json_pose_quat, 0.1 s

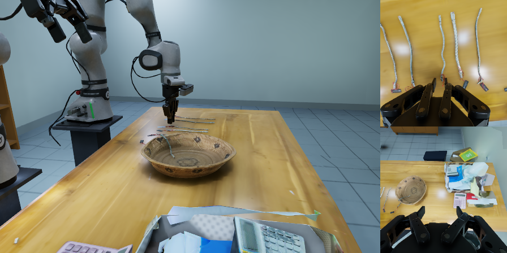R 342 -362 387, 44 -2 -90, 0 -100 2, 89. L 356 323 30, -1 1 -100, -16 -99 0, 29. Camera 646 -858 391, -16 94 -31, 99 17 0
{"right": {"position": [0.342, -0.362, 0.387], "rotation": [0.010, 0.974, 0.005, 0.226], "gripper": 0.089}, "left": {"position": [0.356, 0.323, 0.030], "rotation": [0.002, -0.997, 0.082, 0.007], "gripper": 0.029}}

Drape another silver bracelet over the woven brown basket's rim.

{"left": {"position": [0.360, 0.321, 0.017], "rotation": [0.003, -0.998, 0.065, -0.002], "gripper": 0.028}}
